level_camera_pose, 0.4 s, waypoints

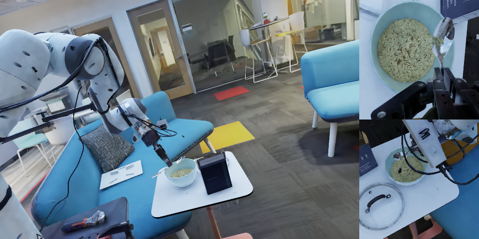R -186 481 853, 38 84 -39, 13 -47 -88, 5. Camera 601, -9 32 94, 96 28 0
R453620463538584461513453412005

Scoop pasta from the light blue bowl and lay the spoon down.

R453620463537584461512453412000
